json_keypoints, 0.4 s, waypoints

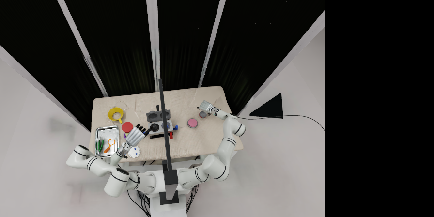R 520 -354 83, 0 -1 -100, 71 71 0, 78, tips -21 74 137, -33 139 151, -43 76 115, -55 77 96, -72 81 90. L 278 85 356, 38 -82 -43, 7 -44 89, 79, tips 14 73 137, 29 137 154, 28 82 89, 43 83 79, 60 85 70. Camera -151 24 1340, 51 -3 -86, -9 -100 -2
{"right": {"points": [519.8, -353.0, 202.7, 485.3, -388.8, 82.9, 554.8, -319.2, 82.5], "thumb": [-21.3, 74.4, 136.8], "index": [-33.0, 138.8, 150.9], "middle": [-42.6, 75.6, 114.7], "ring": [-54.5, 76.8, 96.0], "little": [-72.3, 80.9, 89.6]}, "left": {"points": [233.1, 183.4, 408.3, 281.6, 63.2, 400.4, 275.1, 107.2, 311.9], "thumb": [14.3, 72.9, 136.7], "index": [29.1, 137.1, 154.5], "middle": [27.8, 81.8, 88.7], "ring": [43.5, 83.0, 78.7], "little": [59.6, 85.3, 69.9]}}

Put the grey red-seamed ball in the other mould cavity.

{"right": {"points": [522.1, -353.0, 164.7, 488.0, -388.3, 44.7, 557.6, -318.9, 44.8], "thumb": [-21.2, 74.5, 136.6], "index": [-33.0, 138.6, 150.9]}, "left": {"points": [233.2, 183.5, 408.2, 281.8, 62.1, 403.0, 274.9, 108.5, 309.4], "thumb": [14.2, 73.0, 136.6], "index": [29.2, 136.6, 154.5]}}
